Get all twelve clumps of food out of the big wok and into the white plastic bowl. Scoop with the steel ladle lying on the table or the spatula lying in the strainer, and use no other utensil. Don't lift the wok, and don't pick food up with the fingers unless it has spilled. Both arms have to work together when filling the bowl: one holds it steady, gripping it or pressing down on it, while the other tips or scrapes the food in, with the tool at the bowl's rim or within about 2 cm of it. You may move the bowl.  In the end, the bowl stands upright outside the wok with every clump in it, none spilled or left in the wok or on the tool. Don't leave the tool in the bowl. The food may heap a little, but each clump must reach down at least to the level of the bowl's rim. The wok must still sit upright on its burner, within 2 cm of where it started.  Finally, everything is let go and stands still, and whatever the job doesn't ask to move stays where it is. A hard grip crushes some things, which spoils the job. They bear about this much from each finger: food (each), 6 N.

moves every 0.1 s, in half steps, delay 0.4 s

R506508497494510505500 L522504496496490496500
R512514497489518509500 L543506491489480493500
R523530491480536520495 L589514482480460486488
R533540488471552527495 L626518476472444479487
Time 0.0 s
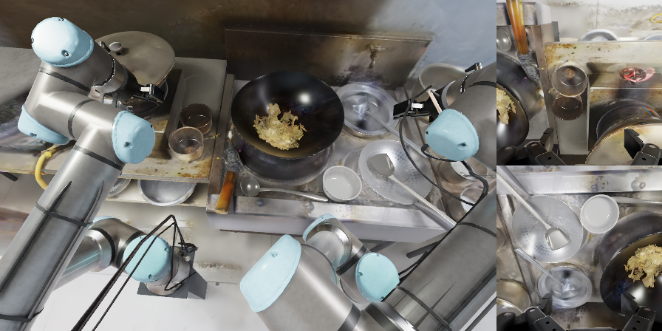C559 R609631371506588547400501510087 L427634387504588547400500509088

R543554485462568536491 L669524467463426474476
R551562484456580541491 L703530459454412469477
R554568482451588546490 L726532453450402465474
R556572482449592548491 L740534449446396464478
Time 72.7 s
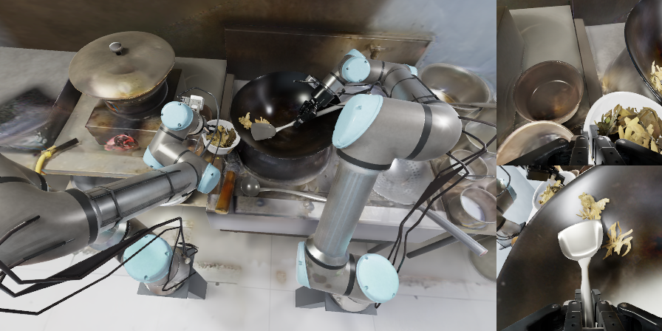C559 R549703424439571463501547588016 L460697413511585552598501478005

hold
hold
hold
hold
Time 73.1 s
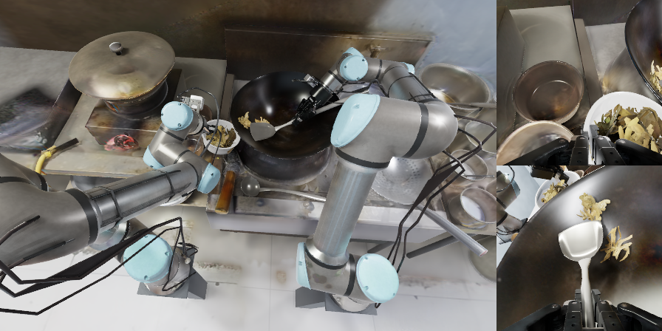C559 R548703425440571463496544590016 L460697413511585552598501478005

R509490495507504493490 L496498515500506500495
R517480492515506486490 L493496527500512500495
R522472502522508477490 L489494542502518498495
R526464513529510471490 L485492550502522498495
R516466534529512471490 L486492556502522498495
R504470552529510471490 L487492560502524498495
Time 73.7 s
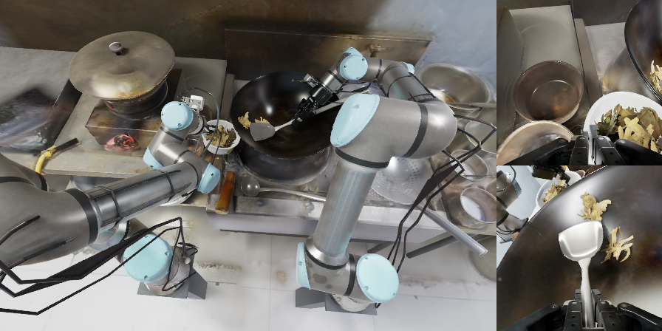C559 R548703425440571463496544590016 L460697413511585552597501477005

R487484546521508486490 L489494562500522498495
R475496533512506499490 L491496563500522500495
R468512518504504522490 L493496561500522500495
R462524506500502538490 L492498559500520500495
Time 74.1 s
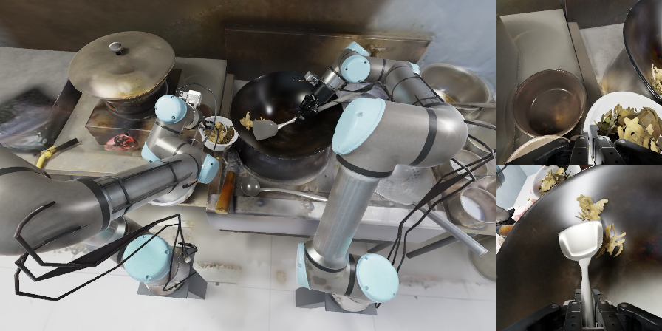C559 R550699427447580472504535594016 L459696418516585551595501469005

R456524499497502545490 L495498545500516500495
R453518497497502547490 L495498531500510500495
R463510496498502534490 L498500516
R474504499498502522490 L499500508
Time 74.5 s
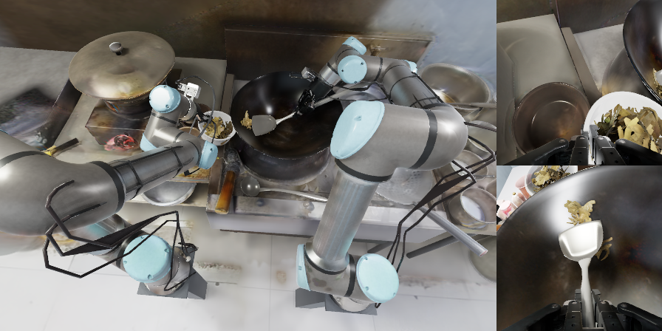C559 R548698431448583479506528596016 L458696426521585549592500461005

R486502500499502512490 L498500504
R494500499499502506490
hold
hold
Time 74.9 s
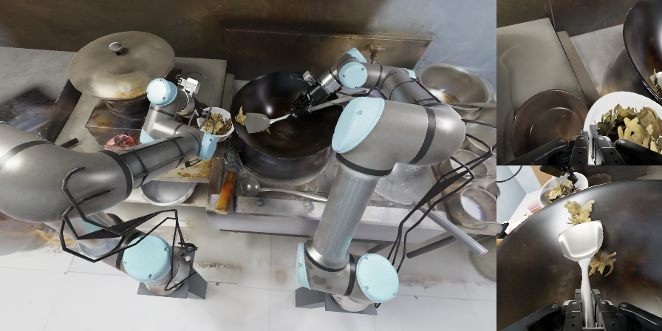C559 R543701431434572478502530595016 L457695430523584548590500456005

hold
hold
hold
hold
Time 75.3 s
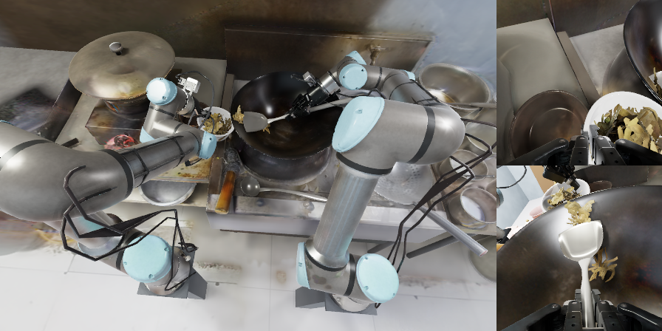C559 R541701431431569478501531595016 L457695430524585548590500456005

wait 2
R500498502 L501500506500502500495
R498494502 L502502514502506498495
R486490500503498506490 L500502520502508498495
R473486497505500511490 L501500526502508498495
R461478494504500516490 L500500522502506500495
R453474493504500518490 L500500516
R453466491502500518490 L501500510
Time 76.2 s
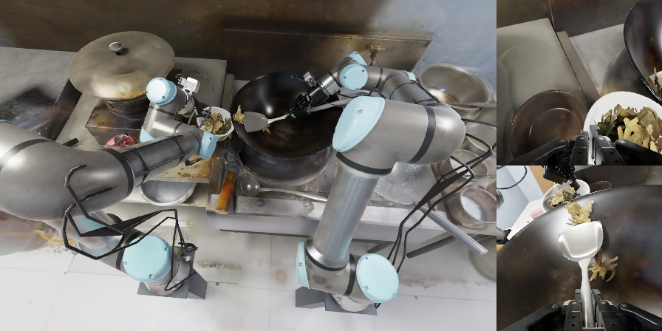C559 R541701430431569478501531595016 L457696431524585548589500455005

R457458491502500516490 L501498506
R457452493501500512490
R457448493501500506490
R455434497502500486490
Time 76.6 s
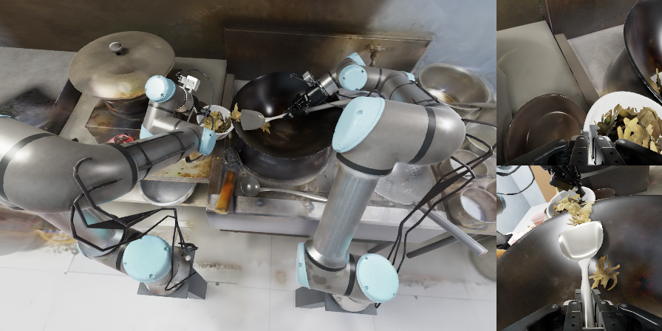C559 R538699430427566479500530596016 L457696433526584548588500453005

R456418501502498466490
R451402508504492443490
R447388514506488429490
R440380519509484419490
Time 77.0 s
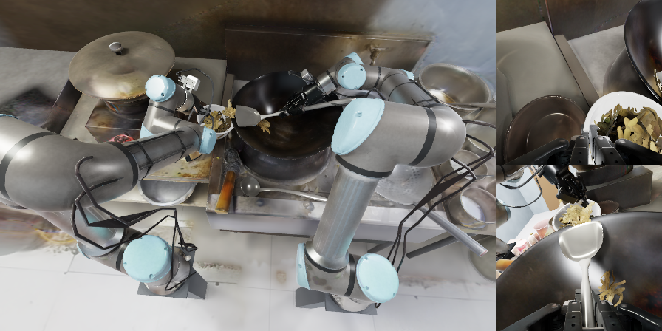C559 R533694429424562480498529596016 L457696434526584548588500452005

R432374522512480412490
R422376525518474409490
R412380526520470409490
R408388520522470411490
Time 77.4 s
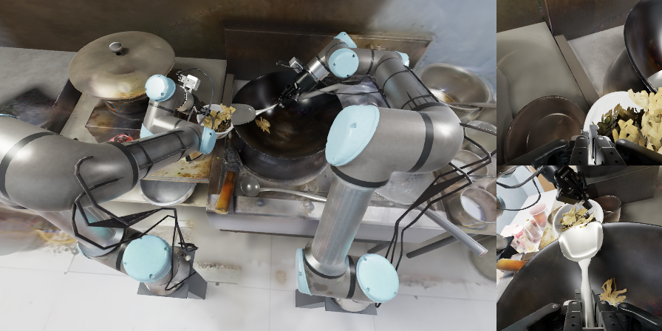C559 R527684430438576478501529596016 L457696434526584548588500452005

R403394513525472413490
R412412504524476423490
R421426499523482433490
R451438497517488454490
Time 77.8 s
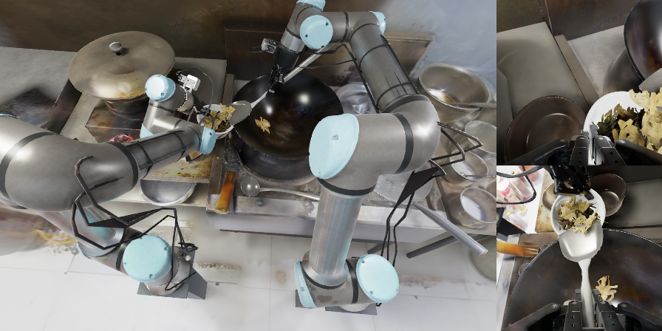C559 R519670433473594478501523597016 L457696434526584548588500452005

R478442498511492471490
R514444502505496489490
R543442505500498500490
R580450511495498513490
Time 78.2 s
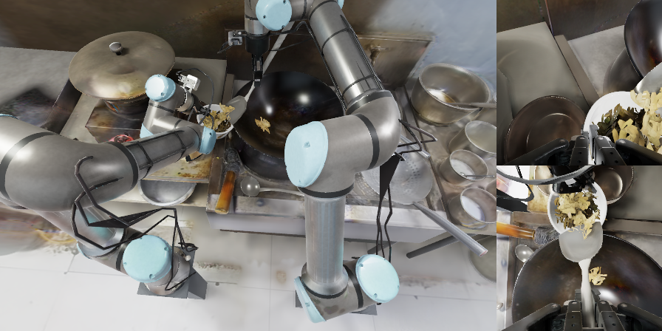C559 R508659434507599486497514599016 L457696434526584548588500452005

R611456518492500521490
R615464517492500523490
R610474516494500521490
R580484511496500515490
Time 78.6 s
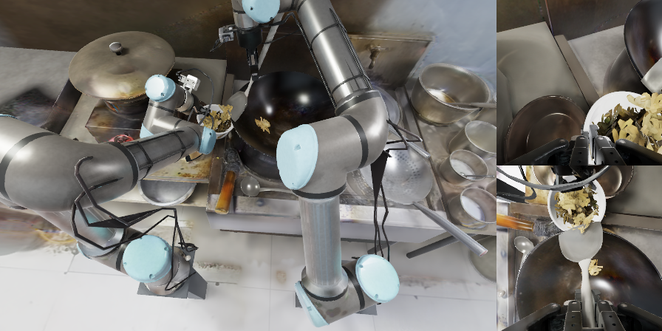C559 R508652434515598489495511599016 L457696434526584548588500452005

R553490506497500510490
R528494503
R514496500
R506496499
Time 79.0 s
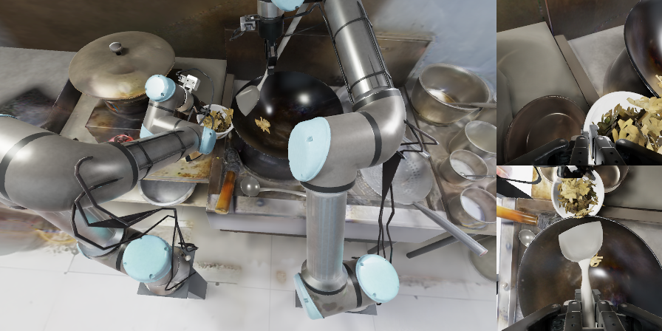C559 R521648436507599486494514599016 L457696434526584548588500452005

R502496498
hold
hold
hold
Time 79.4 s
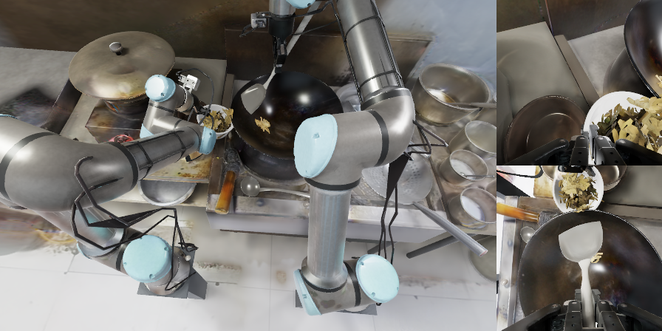C559 R526647437504599485494515599016 L457696434526584548588500452005

hold
hold
hold
R494526499497502506490
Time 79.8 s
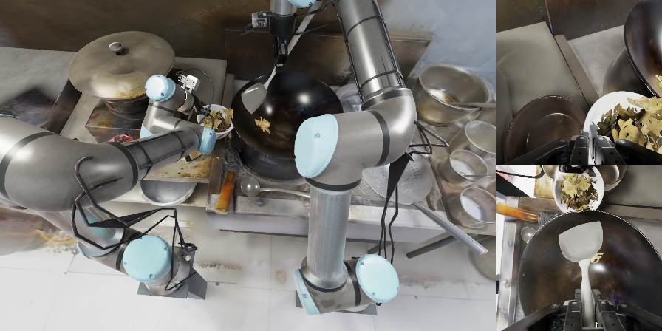C559 R526647437503599485494515599016 L457696434526584548588500452005

R486550500494506515490
R473574497492508521490
R465588496491510525490
R453572495494508519490
R443552492497506508490
R437528491502502498490
R430510490505500489490
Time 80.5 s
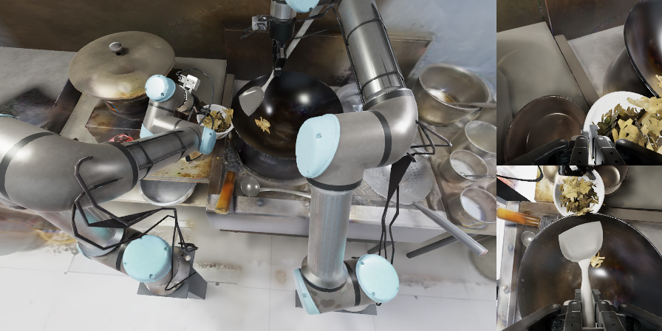C559 R525652436499599483495517598016 L457696434526584548588500452005

R430502490506500483490
R433498491506500479490
R435498491508500477490
R438502489508500477490
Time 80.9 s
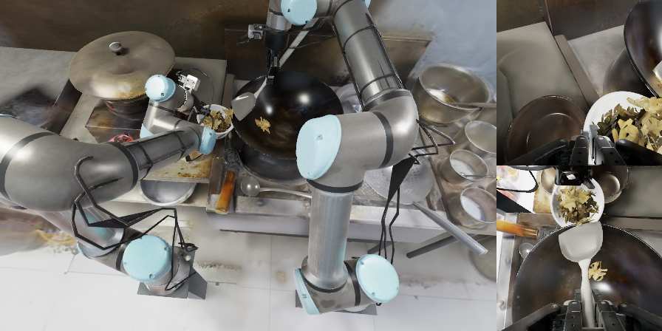C559 R519658435493598482497518598016 L457696434526584548588500452005

R441506490506500479490
R443508490506500481490
R447508492505500487490
R449506494503500492490
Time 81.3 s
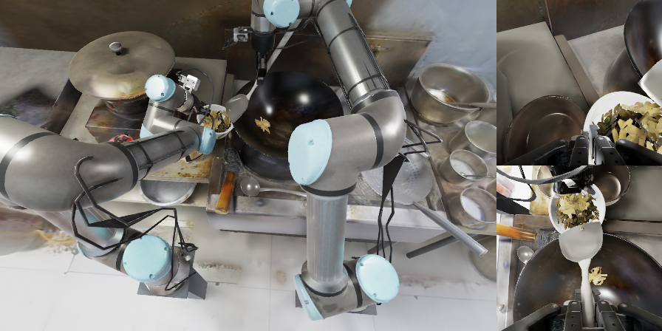C559 R510658434501599484498516599016 L457696434526584548588500452005

R466488498
R480472500
R504452504
R525436505498500502490
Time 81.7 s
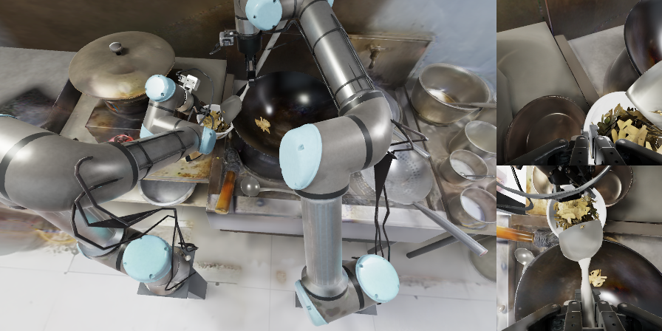C559 R504658433508599487499513599016 L457696434526584548588500452005

R563436509497500506490
R596438513497500508490
R624458514496504515490
R644470510496510519490
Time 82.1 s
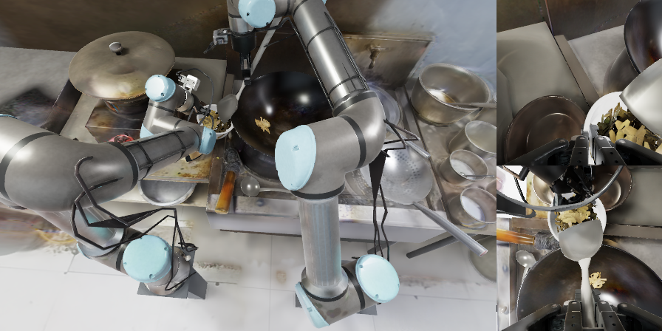C559 R501655432510599488499513599016 L457696434526584548588500452005

R638488507496512519490
R623500504496512517490
R587504502497510512490
R555504502497506506490
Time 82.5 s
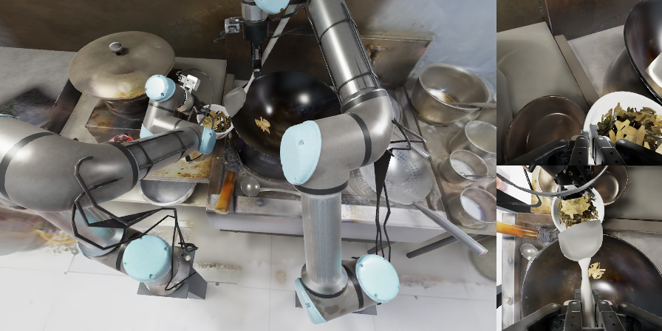C559 R511648434506599486499514599016 L457696434526584548588500452005

R530504501
R514502500
R508502501
R504500500
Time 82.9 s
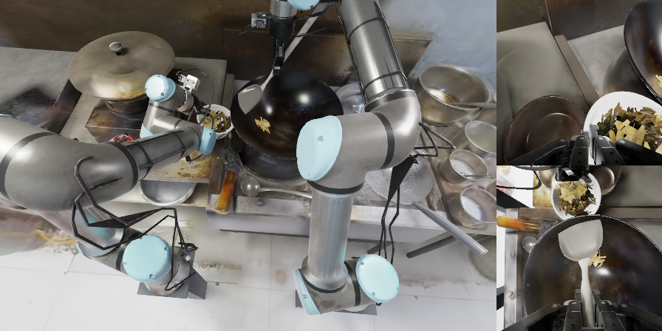C559 R525648434499599484503516599016 L457696434526584548588500452005

hold
hold
hold
hold
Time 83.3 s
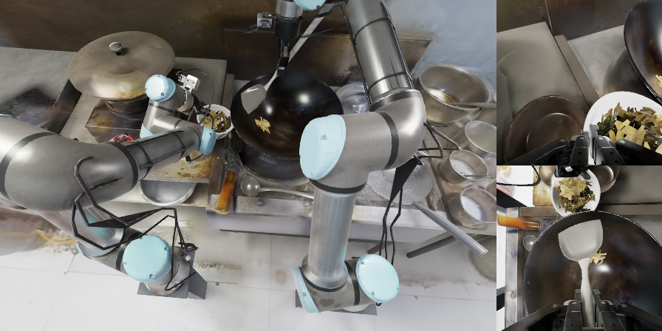C559 R528648434498599483504517599016 L457696434526584548588500452005

hold
R517514506502500504490
R536530512503498506490
R573558526503496512490
R605582537504494516490
R634608546504494520490
R655624551507492523490
R667636556507492525490
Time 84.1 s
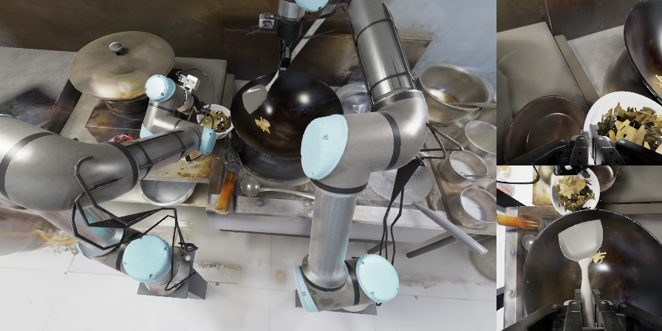C559 R530649435497599484503517599016 L457696434526584548588500452005

R673642557507492525490
R661646555507492523490
R646652550506492521490
R602654535504494516490
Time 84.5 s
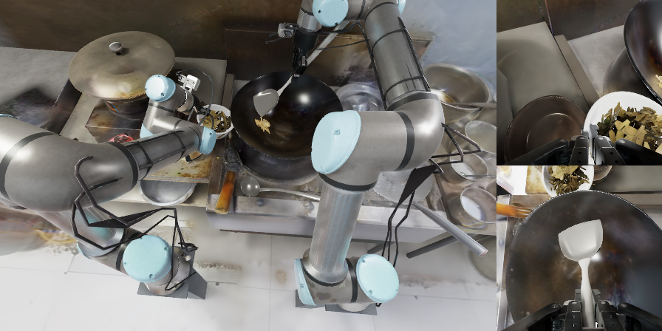C559 R545661440490598485500515599016 L457696434526584548588500452005

R563652523501496512490
R527632511501496506490
R502610504500494504490
R480592500504486516490
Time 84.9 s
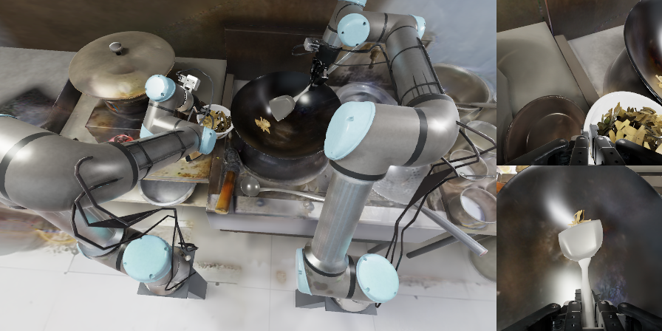C559 R564678447480597487495512599016 L457696434526584548588500452005

R462578500505478528490
R445566494502478538490
R436558489495480543490
R427542474488490540490
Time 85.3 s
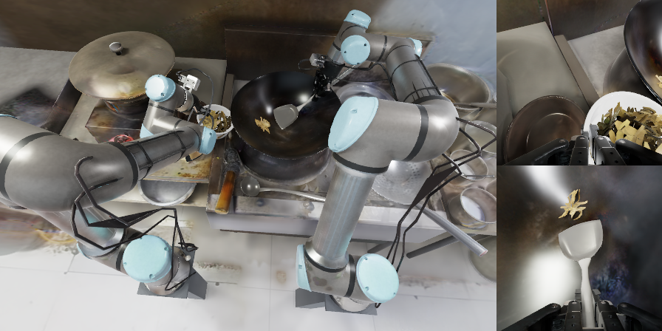C559 R569694449477597488492511599016 L457696434526584548588500452005

R423528462484500536490
R426516446479514530490
R428508434475524529490
R433500425469534528490
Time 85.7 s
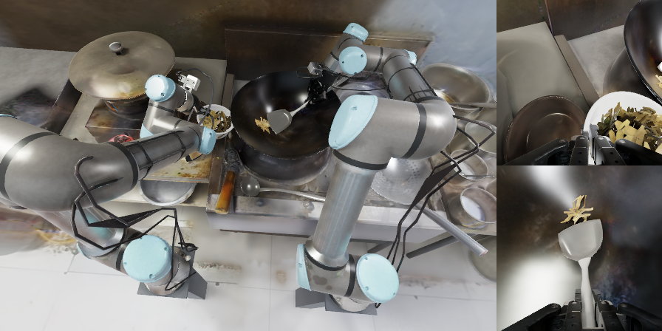C559 R563702448465593486483508598016 L457696434526584548588500452005

R437492420467540526490
R434486429467538528490
R431482437469534528490
R447486456476524523490
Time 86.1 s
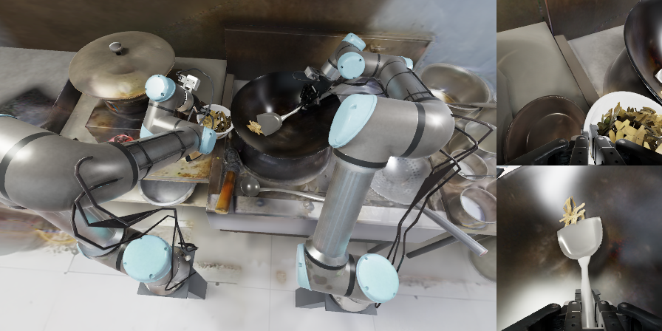C559 R554704442452586480485514598016 L457696434526584548588500452005

R463490472486516516490
R480494484491510509490
R489498493496504504490
R496498496
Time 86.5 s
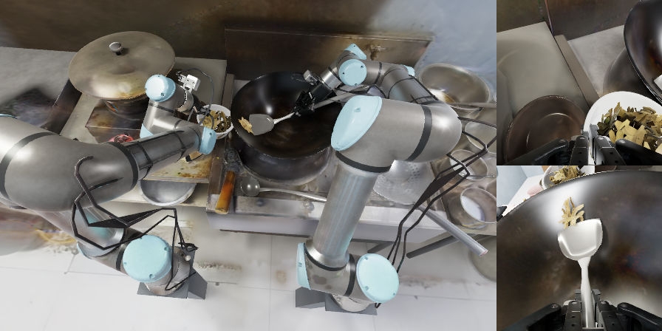C559 R547703434440577478497526597016 L457696434526584548588500452005

hold
hold
hold
hold
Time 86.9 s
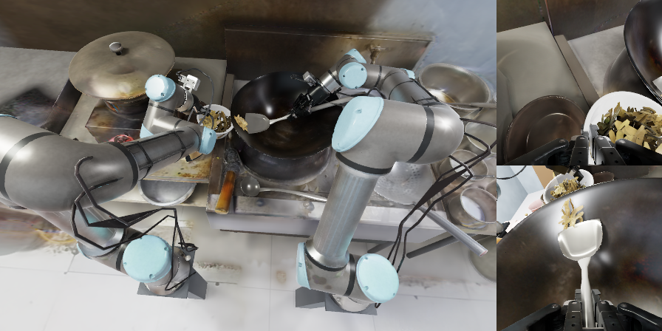C559 R543702431435572478501530595016 L457696434526584548588500452005

R500498500
R500494500
R490494499501502506490
R480494498501504512490
R470488497500504516490
R461482494500504516490
R457476493500502516490
R453472491500502516490
R453466491500502516490
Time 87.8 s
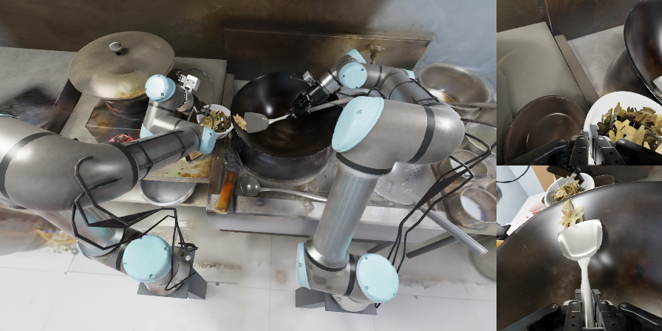C559 R542701431433571478501530595016 L457696434526584548588500452005

R457462491500502516490
R459454492501502508490
R461448494500500500490
R458432499500498480490
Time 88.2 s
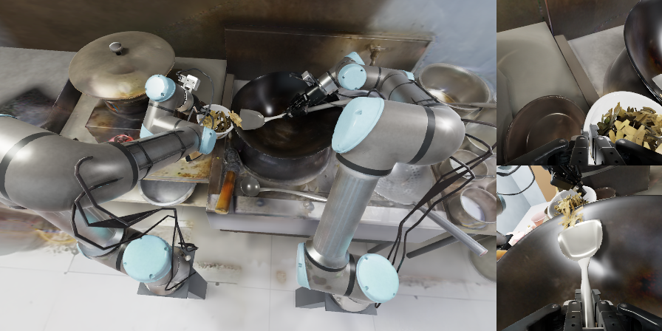C559 R537698430428566479500531595016 L457696434526584548588500452005

R456418503500496460490
R451400509504492441490
R447388516506488427490
R440380521511484418490
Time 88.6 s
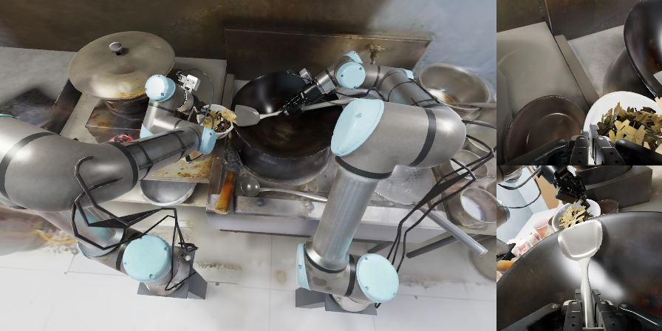C559 R532693429425563479500531595016 L457696434526584548588500452005

R434374523512480412490
R422376527518474411490
R415384528520470411490
R410392520523470413490
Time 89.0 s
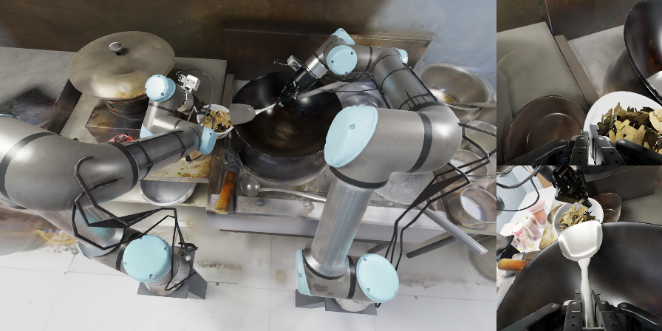C559 R527683430441577477503530595016 L457696434526584548588500452005

R405400513525472415490
R414418506522478425490
R424432500521482435490
R445454498515488456490
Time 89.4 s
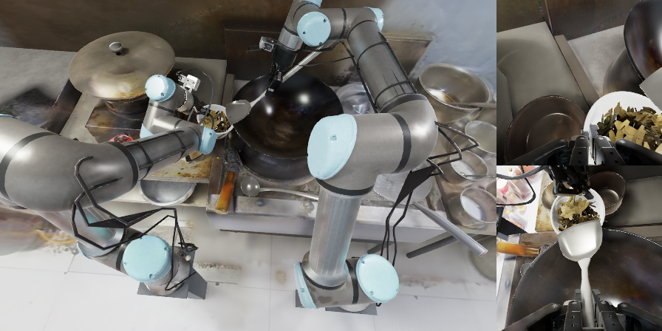C559 R518668432476594478502523597016 L457696434526584548588500452005

R466472498511494473490
R480486498506496485490
R490494501503498492490
R494500501
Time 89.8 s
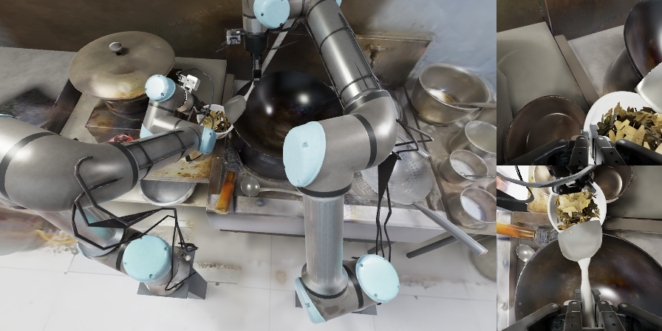C559 R508658433509599486498514599016 L457696434526584548588500452005

R496502502
hold
hold
hold
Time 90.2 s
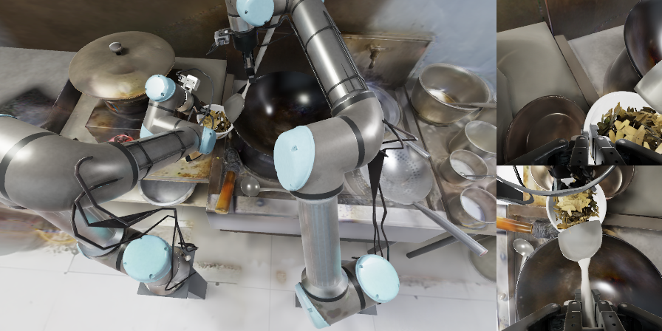C559 R505655433518598490497511599016 L457696434526584548588500452005

hold
hold
hold
R502488500
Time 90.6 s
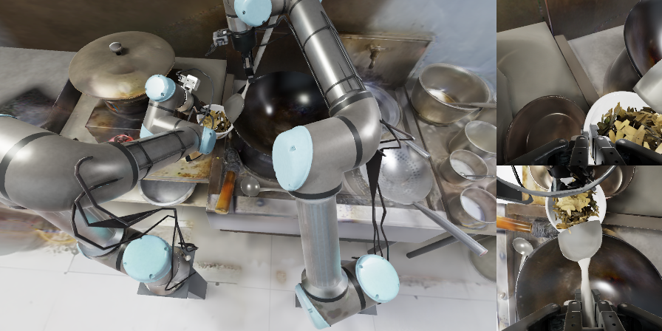C559 R504655433519598490497511599016 L457696434526584548588500452005

R502476500
R512462501500502502490
R522450502498502504490
R549450505497504508490 L488502497500500496495
R571450506495506513490 L477502496499502494495
R599462503496512517490 L467498496501502488495
R619468501496516519490 L461496494500502482495
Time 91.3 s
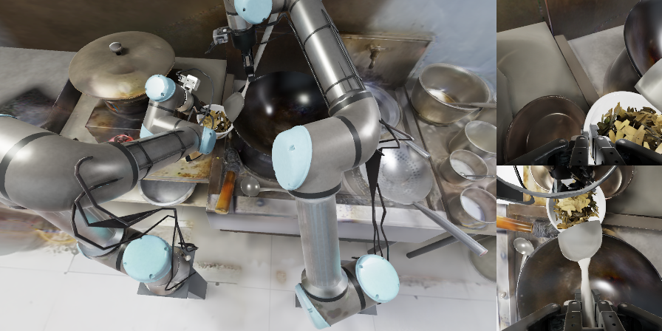C559 R504653433519598490497511599016 L457696434526584548588500452005

R627480498496518519490 L465488494501500476495
R628490496496520519490 L469482495503500470495
R612494496496518515490 L479478496504500467495
R596498495497516512490 L490474499504500467495
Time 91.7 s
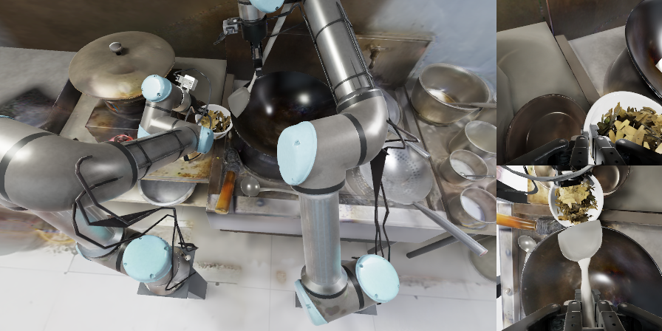C559 R512648434514598488499513599016 L455695434528583548588498452005

R566498495497510508490 L496478498503500475495
R542498497499506506490 L498484498502500484495
R522498498 L500492498501500490495
R512496499
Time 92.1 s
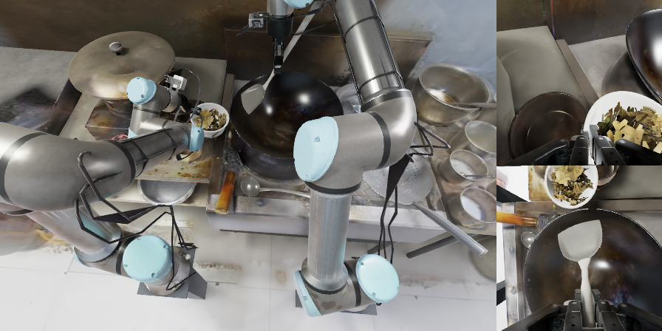C559 R527646434506599485506515599016 L452694433537579548587489452005

R506496497
R504496498
R502496498
hold
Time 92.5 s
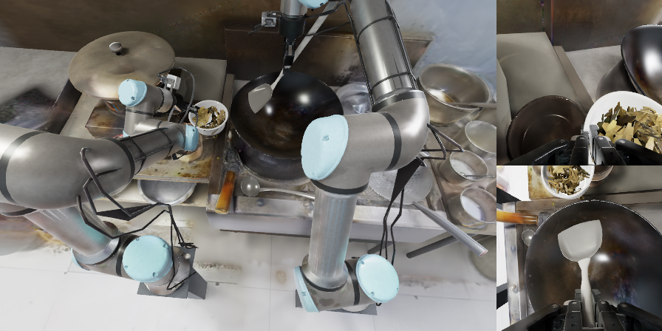C559 R533646434502599484509516598016 L452691433544575549585482451005

hold
hold
hold
hold
